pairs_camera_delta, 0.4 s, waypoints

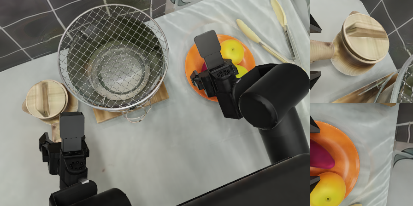R 147 -90 809, -4 -34 94, 91 -39 -11, 69. L -233 85 750, -40 -36 84, 91 -4 41, 62. Camera 841, 0 -18 -98

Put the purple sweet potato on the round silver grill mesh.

R: position x=-3 y=+1 z=+13 rotation rx=-0.8 ry=+0.2 rz=+0.5 grip=-1 | L: position x=-8 y=-4 z=+9 rotation rx=+0.1 ry=-0.1 rz=-0.1 grip=-6
